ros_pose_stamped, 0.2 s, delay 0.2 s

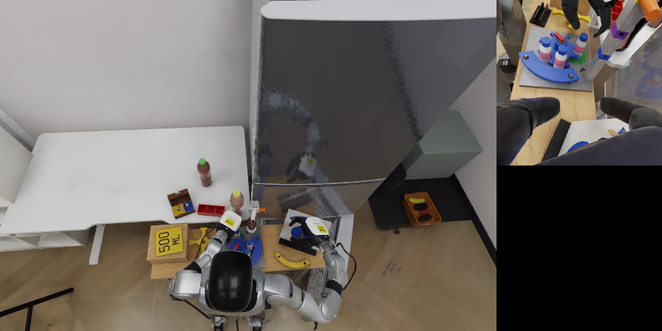R 262 -236 127, 13 74 -66, 96 7 27, 43, tips -19 94 191, -20 150 198, -18 100 111, -38 101 108, -57 105 101. L 292 17 23, 8 -19 -98, 92 -36 15, 43, tips 10 93 193, 11 152 198, 12 102 112, 31 108 109, 50 113 101. Camera -126 -32 1278, 53 0 -85, 4 -100 2
right_pose: {position: {x: 0.2619, y: -0.2360, z: 0.1266}, orientation: {x: -0.578, y: -0.705, z: -0.358, w: 0.200}}
right_gripper: {position: 0.0428}
right_thumb: {thumb_x: -0.0186, thumb_y: 0.0938, thumb_z: 0.1908}
right_index: {index_x: -0.0196, index_y: 0.1501, index_z: 0.1982}
right_middle: {middle_x: -0.0183, middle_y: 0.1005, middle_z: 0.1109}
right_ring: {ring_x: -0.0376, ring_y: 0.1015, ring_z: 0.1075}
right_little: {little_x: -0.0568, little_y: 0.1053, little_z: 0.1014}
left_pose: {position: {x: 0.2919, y: 0.0174, z: 0.0233}, orientation: {x: 0.826, y: 0.554, z: -0.019, w: 0.103}}
left_gripper: {position: 0.0433}
left_thumb: {thumb_x: 0.0100, thumb_y: 0.0930, thumb_z: 0.1930}
left_index: {index_x: 0.0115, index_y: 0.1518, index_z: 0.1977}
left_middle: {middle_x: 0.0123, middle_y: 0.1021, middle_z: 0.1121}
left_ring: {ring_x: 0.0314, ring_y: 0.1080, ring_z: 0.1092}
left_little: {little_x: 0.0496, little_y: 0.1133, little_z: 0.1012}

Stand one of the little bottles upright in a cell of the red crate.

right_pose: {position: {x: 0.2619, y: -0.2359, z: 0.1266}, orientation: {x: -0.578, y: -0.705, z: -0.358, w: 0.199}}
right_gripper: {position: 0.0499}
left_pose: {position: {x: 0.2894, y: 0.0119, z: 0.0257}, orientation: {x: 0.829, y: 0.548, z: -0.018, w: 0.108}}
left_gripper: {position: 0.0521}
left_thumb: {thumb_x: 0.0100, thumb_y: 0.0935, thumb_z: 0.1927}
left_index: {index_x: 0.0115, index_y: 0.1512, index_z: 0.1976}
